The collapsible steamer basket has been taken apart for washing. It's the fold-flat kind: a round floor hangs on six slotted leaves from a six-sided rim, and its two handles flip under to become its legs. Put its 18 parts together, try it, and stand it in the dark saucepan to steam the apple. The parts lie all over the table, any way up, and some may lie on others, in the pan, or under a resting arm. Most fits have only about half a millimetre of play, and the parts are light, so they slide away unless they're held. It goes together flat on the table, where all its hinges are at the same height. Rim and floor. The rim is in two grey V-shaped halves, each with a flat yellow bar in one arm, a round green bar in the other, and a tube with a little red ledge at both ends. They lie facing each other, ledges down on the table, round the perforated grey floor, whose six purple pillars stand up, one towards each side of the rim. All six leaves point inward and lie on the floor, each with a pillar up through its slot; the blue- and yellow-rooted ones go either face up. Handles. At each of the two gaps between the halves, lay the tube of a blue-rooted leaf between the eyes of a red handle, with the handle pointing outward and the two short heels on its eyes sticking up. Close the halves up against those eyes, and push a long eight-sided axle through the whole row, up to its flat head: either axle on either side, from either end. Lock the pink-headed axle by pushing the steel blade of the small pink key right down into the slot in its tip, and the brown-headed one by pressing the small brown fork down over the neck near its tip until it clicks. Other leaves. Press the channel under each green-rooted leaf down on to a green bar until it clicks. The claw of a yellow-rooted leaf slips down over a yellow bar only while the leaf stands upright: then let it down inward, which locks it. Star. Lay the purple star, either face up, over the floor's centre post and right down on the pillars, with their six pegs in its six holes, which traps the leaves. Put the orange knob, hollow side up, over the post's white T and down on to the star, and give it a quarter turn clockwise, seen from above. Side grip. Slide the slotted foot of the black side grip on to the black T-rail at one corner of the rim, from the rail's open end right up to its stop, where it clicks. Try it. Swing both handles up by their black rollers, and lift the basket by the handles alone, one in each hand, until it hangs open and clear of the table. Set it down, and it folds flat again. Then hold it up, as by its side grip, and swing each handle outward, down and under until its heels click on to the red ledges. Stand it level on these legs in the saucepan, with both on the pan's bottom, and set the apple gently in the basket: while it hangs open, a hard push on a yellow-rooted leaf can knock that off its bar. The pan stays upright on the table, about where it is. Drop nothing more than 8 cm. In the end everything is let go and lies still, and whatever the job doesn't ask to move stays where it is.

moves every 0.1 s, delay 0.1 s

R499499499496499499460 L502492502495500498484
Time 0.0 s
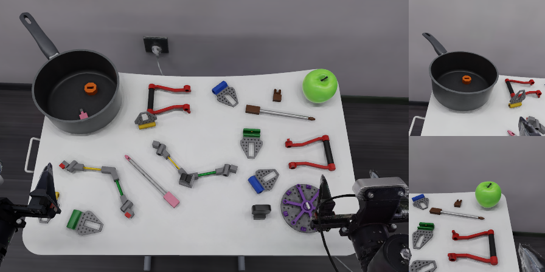C565 R564666308493526596600502507088 L424659310513518598598485490088

R498497499492498498460 L504485505490501496484
R496503498487497497460 L508479510486501495491
R495510497484496496470 L511481513482501493500
R494517495482495496482 L512487518480500494500
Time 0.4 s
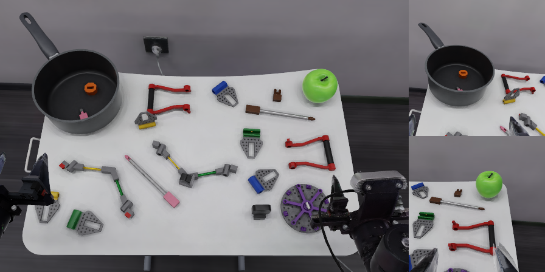C565 R564668307492542591600499509033 L427652314516534593597478492072

R494517494482495496493 L513491521479499494500
R493517494482495496500 L516495524479499496500
R494517494481495496500 L518497525479499496500
R495516493482495497500 L519503526479498498500
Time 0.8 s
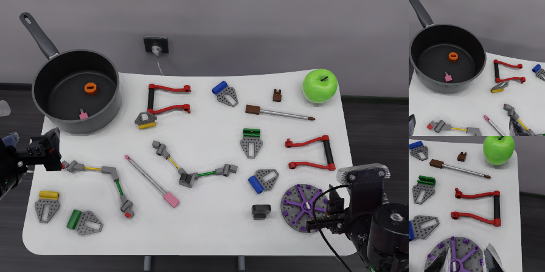C565 R562675305491563577599496515027 L433650324518558580596470499072

R495516492483495498500 L520507527480498499500
R496511494488496499500 L513507517486498500500
R496510495489497499500 L514509515488498500500
R496510494488497498500 L518512519486498501500
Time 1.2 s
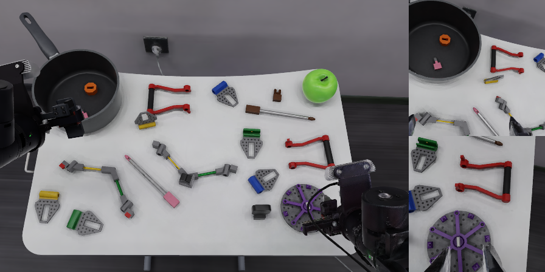C565 R561680302490577564598496520027 L439653333518573566595470507072

R496510494488497498500 L518513519486498501500
R497510493488497499500 L518516516487497503500
R497511493488496499500 L520519516487497504500
R496511492487496499500 L521522517486498504500
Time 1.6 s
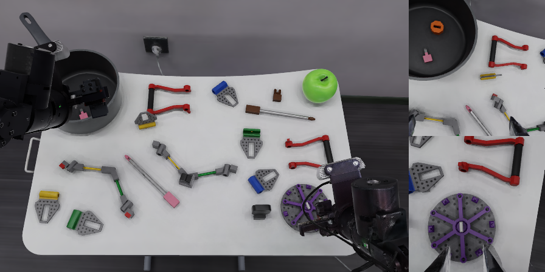C565 R560685300490586550597497524027 L448660342515584552596475514072

R497511492487497499500 L520524514487498504500
R497511492488497499500 L520526511488498504500
R496511491488497499500 L520527510488497505500
R497507493491497500500 L512518506492498504500
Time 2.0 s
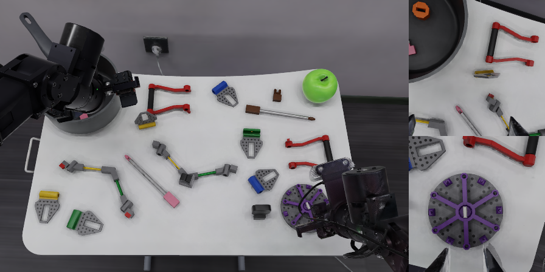C565 R559689297491593535596498528027 L456671348510592537596482519072

R497509493491498500500 L511519504492498504500
R497513492489498500500 L514523505491498505500
R497515490488497499500 L517529504490498506500
R498511492491498500500 L511522500492499505500
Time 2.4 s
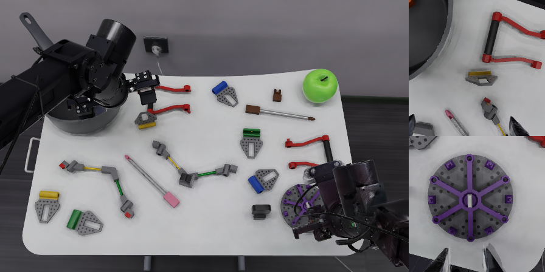C565 R559694295492597523595500530027 L462680351505596527597489522072

R498504496496499501500 L507517499495499504500
R499500498 L505515499496499504500
L505515499496499504500
L504512498497499503500
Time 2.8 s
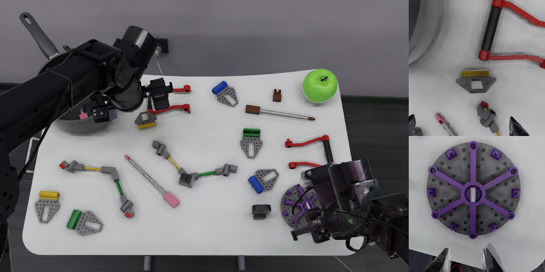C565 R558695294492598520595501531027 L466688351501598521597494523072

R499500498 L503509499498499503500
R499500498 L502506499498499503500
L502506499498499502500
L501505498498499502500
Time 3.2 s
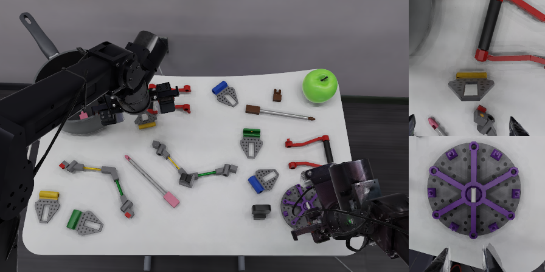C565 R558695294492598520595502531027 L467691351499598519597497524072

L501505498498500502500
L501505498498500503500
L500503498498500502500
L499501498
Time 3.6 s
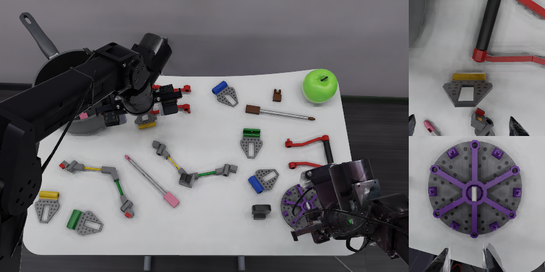C565 R558695294491598519595502531027 L468694351497599517597499524072

L498499498
L498499498
L498499498
L499499498
L498498498
L499498498
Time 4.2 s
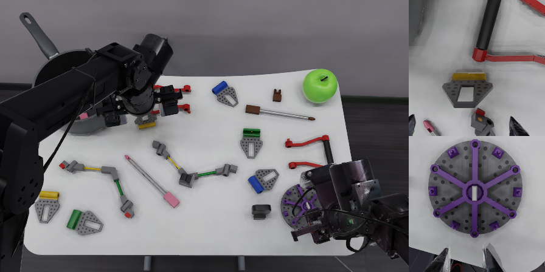C565 R558695294491598519595502531027 L468694351497599517597499524072

L499499498
L499499499
L499499499
L499499499
L499499499
L499499499
L499499499
L499499499
L499499499
L499499499
L499499499
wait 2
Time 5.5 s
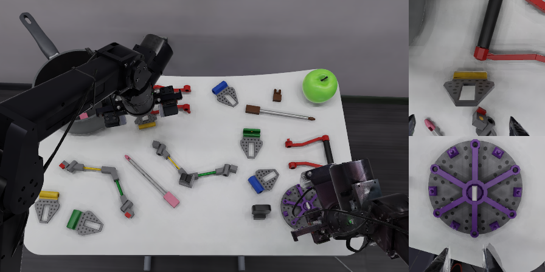C565 R558695294491598519595502531027 L468694351497599516597499525072

hold
R500509505499500499500
R500516510499501498500
R500517513
R501512511
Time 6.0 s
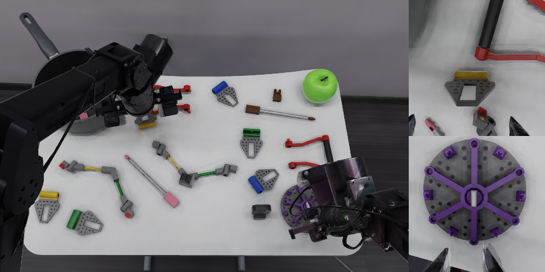C565 R558699296492598517595502531027 L468694351496599516597500525072

R501511507
R501511504
R501510503
R502508503
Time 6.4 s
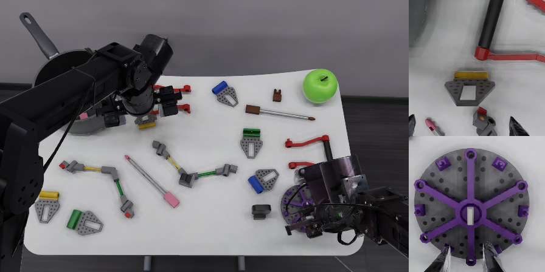C565 R558703298492598518595502531027 L468694351496599516597500525072

R501506503
R501507502
R501508502
R501507501
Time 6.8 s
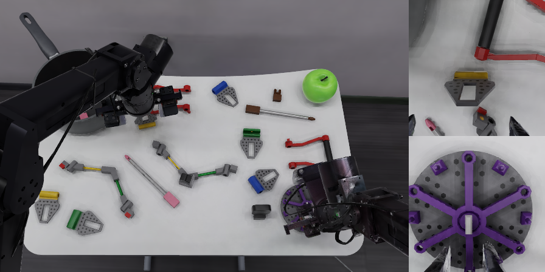C565 R558706298492598518595502531027 L468694351496599516597500525072

R501503501
R501501501
hold
hold
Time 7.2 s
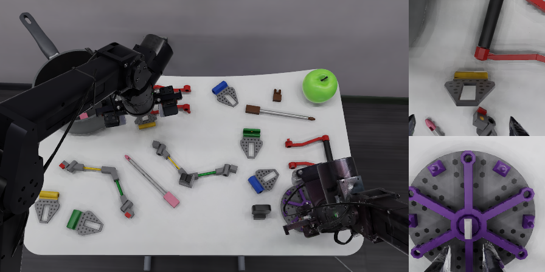C565 R557706298492598518595502531027 L468694351496599516597500525072

R502501500500501499474
R502501500500501499474
R501501500500501499486
hold
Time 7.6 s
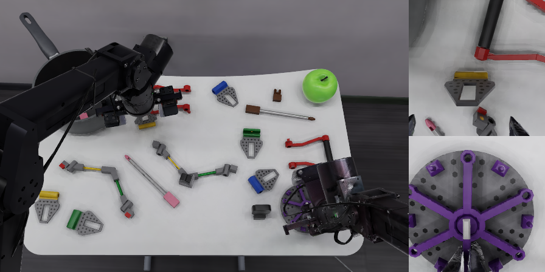C565 R558706299493598518595501530005 L468694351496599516597500525072

hold
hold
hold
hold
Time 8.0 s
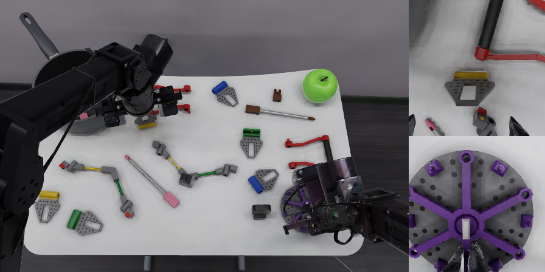C565 R558706299493598518595501530005 L468694351496599516597500525072

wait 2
R501497500
R501494500
R501492500
R500492500
R500491499
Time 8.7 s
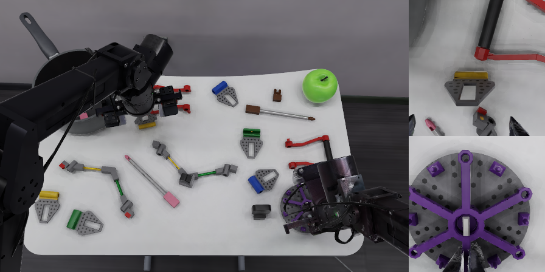C565 R558704299493598519595501530005 L468694351496599516597500525072

R500489499
R501492499
R501497499
hold
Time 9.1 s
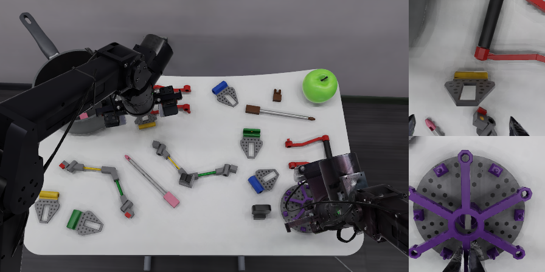C565 R558702299493598518595501530005 L468694351496599516597500525072

hold
hold
R496488503500496499496
R492476507500492499496
R486473509499485499496
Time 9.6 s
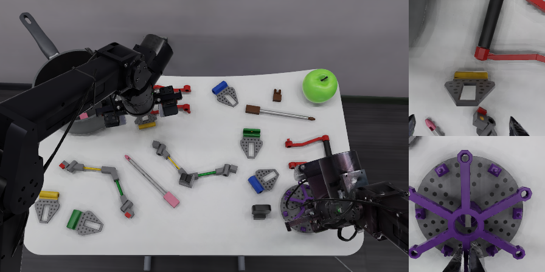C565 R556698300493598519594500533005 L468694351496599516597500525072

R482478506498480499496
R479484503498478499496
R478487502498478500496
R477489503498478500496
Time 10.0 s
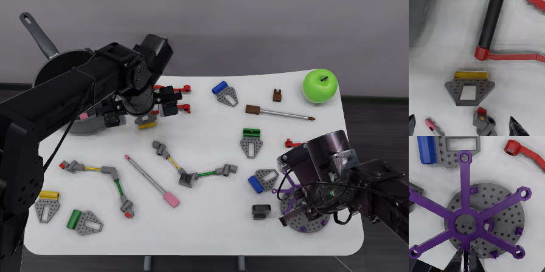C565 R549690303491598516583499556005 L468694351496599516597500525072

R476491503498478500496
R476493502498477500496
R476494501498477500496
R475495500499477501496
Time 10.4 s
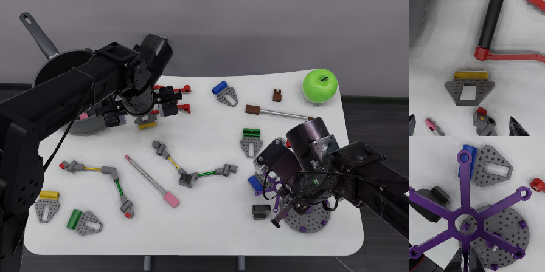C565 R541687305488599511565499576005 L468694351496599516597500525072

R475495500499478501496
R474497499499478501496
R473498499499478501496
R473499498499477501496
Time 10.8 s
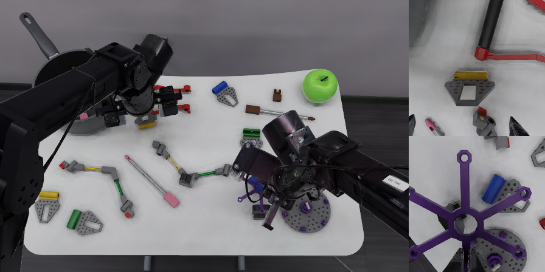C565 R532686306486599507542499591005 L468694351496599516597500525072

R473499497499477501496
R473501496499477501496
R473502495498478501496
R473504494498478501496
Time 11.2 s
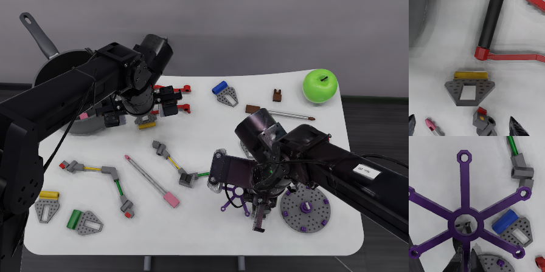C565 R522687305485599503515500599005 L468694351496599516597500525072

R472504493499478502496
R472506492499477502496
R471507492499477502496
R471510491499477502496
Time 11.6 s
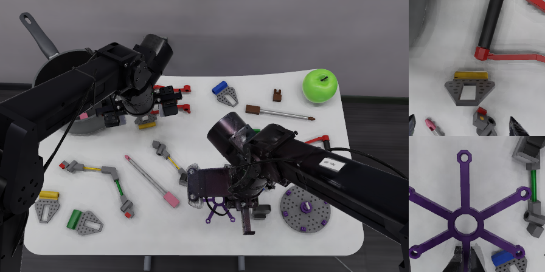C565 R512690303485599497487501599005 L468694351496599516597500525072

R471511490499478503496
R472514489499478503496
R472516488499478503496
R477520488499481503496
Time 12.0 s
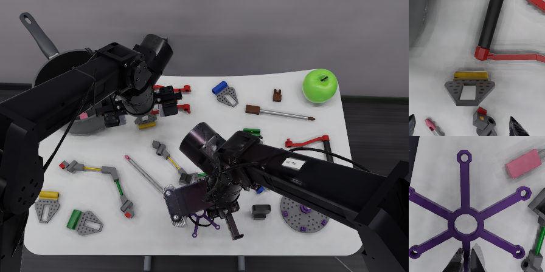C565 R503696299485599493460501592005 L468694351496599516597500525072

R483521490499486503496
R488518493499490502496
R491515493499492502496
R492512494499494502496
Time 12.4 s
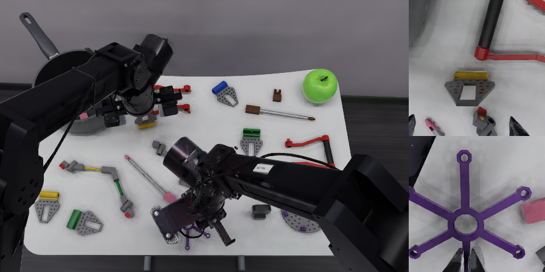C565 R498703297486599491448500585005 L468694351496599516597500525072

R494506495499496502496
R497506495498498502496
R498506496
R498508496
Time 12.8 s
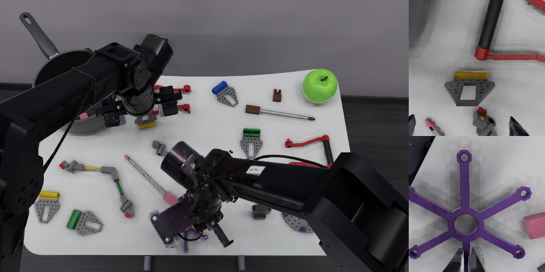C565 R497706297485598490446500584005 L468694351496599516597500525072

R498508497
R498508497
R499507496
R499504496
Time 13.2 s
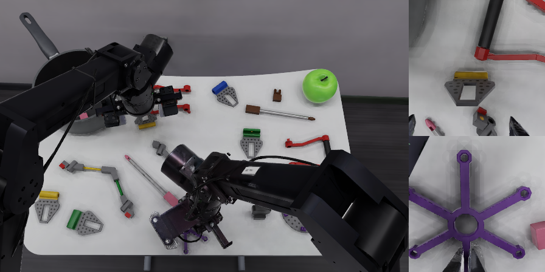C565 R497709297485598490445500584005 L468694351496599516597500525072

R498501496
R499500497
R499500497
R499500497499499500515
R499500496499499500515
